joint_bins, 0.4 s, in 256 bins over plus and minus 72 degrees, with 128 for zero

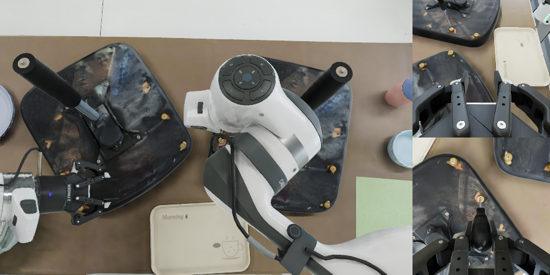R joints 0 28 42 -77 -18 98 -89, 569 -39 227, -1 -1 -100, 74 67 -1, 26. L joints -31 -26 21 -143 -44 120 101, 422 224 231, 5 -73 -68, -100 -7 0, 45. Camera 450 15 874, 15 -1 -99, 1 -100 1

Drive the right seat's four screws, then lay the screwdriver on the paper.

129 128 127 128 128 128 129 0 128 128 128 128 128 128 128 130
